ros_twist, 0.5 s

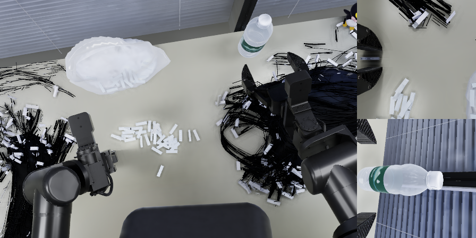R 445 -256 132, 88 13 -45, 15 -99 1, 105. L 262 194 15, 19 4 -98, 17 -99 -1, 28. Camera 142 5 1207, 16 -2 -99, -14 -99 0

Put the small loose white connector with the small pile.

right_twist: {linear: {x: 0.000, y: 0.000, z: 0.000}, angular: {x: 0.00, y: 0.00, z: 0.00}}
right_gripper: {position: 0.105}
left_twist: {linear: {x: 0.003, y: -0.006, z: 0.015}, angular: {x: -0.01, y: -0.05, z: -0.08}}
left_gripper: {position: 0.000}
